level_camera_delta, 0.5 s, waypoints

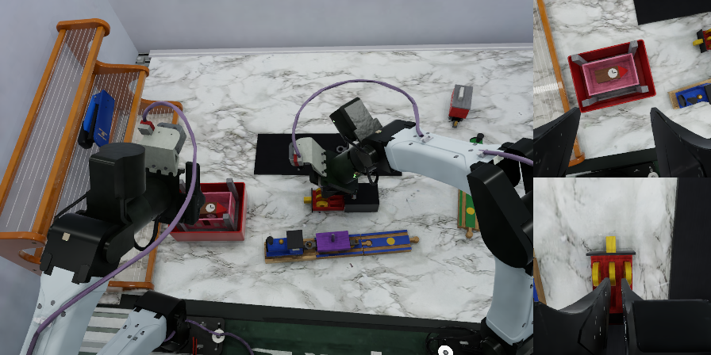R 32 822 432, -64 77 4, 4 -2 100, 12. L -227 644 349, 21 64 74, 96 -1 -26, 70. Camera 865, -10 86 50, 99 12 0

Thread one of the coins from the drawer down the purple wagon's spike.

R500503498500500499488 L500500500500500500501
